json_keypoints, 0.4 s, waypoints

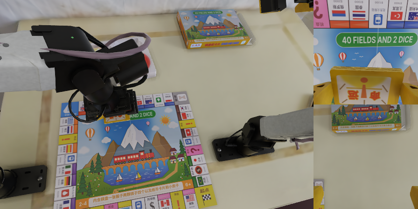R 277 -403 301, 46 -2 -89, -1 -100 2, 94. L 126 42 115, 9 -12 -99, 1 -99 12, 69. Camera -78 6 558, 43 -16 -89, -16 -98 10
{"right": {"points": [222.0, -400.3, 407.7, 277.9, -345.7, 300.3, 276.2, -459.7, 302.0]}, "left": {"points": [115.0, 56.5, 233.5, 126.4, -2.4, 120.5, 125.4, 86.0, 109.4]}}

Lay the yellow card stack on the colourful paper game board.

{"right": {"points": [222.0, -400.3, 407.8, 278.0, -345.8, 300.4, 276.3, -459.7, 302.2]}, "left": {"points": [32.3, 92.2, 167.7, 40.7, 47.5, 48.9, 38.4, 131.6, 46.9]}}
